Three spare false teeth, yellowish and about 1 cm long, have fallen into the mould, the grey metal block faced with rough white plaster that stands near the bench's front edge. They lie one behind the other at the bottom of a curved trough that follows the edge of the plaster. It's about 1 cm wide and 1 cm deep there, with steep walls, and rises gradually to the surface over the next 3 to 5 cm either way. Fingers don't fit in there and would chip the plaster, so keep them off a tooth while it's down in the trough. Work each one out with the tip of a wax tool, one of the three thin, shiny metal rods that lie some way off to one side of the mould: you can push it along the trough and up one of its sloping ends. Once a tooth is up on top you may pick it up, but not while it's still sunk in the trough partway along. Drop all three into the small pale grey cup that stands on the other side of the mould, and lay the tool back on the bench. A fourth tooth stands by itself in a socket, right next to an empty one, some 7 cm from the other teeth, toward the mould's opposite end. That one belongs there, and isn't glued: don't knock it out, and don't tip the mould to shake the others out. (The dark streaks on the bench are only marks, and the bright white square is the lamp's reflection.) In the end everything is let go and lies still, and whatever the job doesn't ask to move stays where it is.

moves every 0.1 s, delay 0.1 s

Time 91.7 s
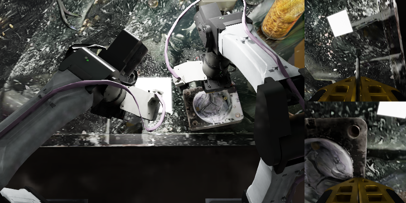C571 R539701329501599488482512598000 L482681314511598515471518406005

R502472496504500500515
R501462499510500501500
R501463502511500501500
R501468502510500501500
R501479502506500500500
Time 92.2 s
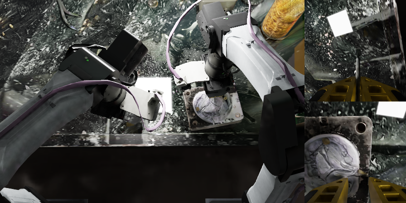C571 R539696328500600491482509598023 L482681314511598515471518406005

R501485501504500499500
R501485501504500499500
R501485502504500499500
R500486502504500500500
R500488503504500500500
R499492503
